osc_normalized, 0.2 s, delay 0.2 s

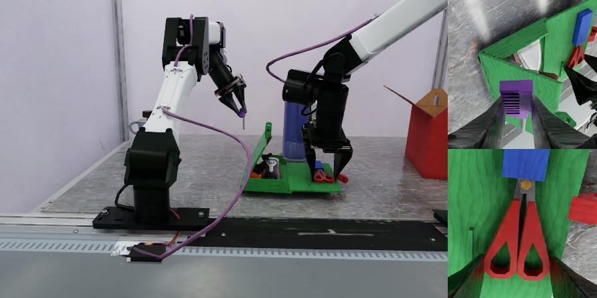R 173 -39 46, 34 -2 -94, -4 -100 0, 45. L 406 143 150, -11 -57 -82, -14 -80 58, 17. Camera -551 157 300, 96 4 -26, 4 -100 0

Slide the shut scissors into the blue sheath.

[0.022, -0.003, 0.001, 0.000, 0.000, 0.000, 1.00, 0.000, 0.000, 0.000, 0.000, 0.000, 0.000, 1.00]
